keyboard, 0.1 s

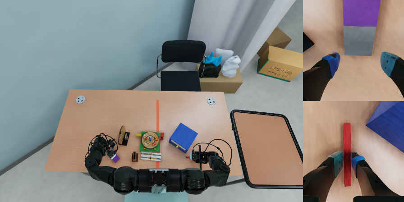R 299 1303 281, -49 85 17, 7 -16 98, 9. L -319 1270 323, 7 100 -2, -70 3 -71, 56. Camera 1320, 0 86 51, 100 0 0

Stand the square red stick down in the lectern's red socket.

R> d3 r16 x9 L> d18 r8 s3 i3 l3 x32
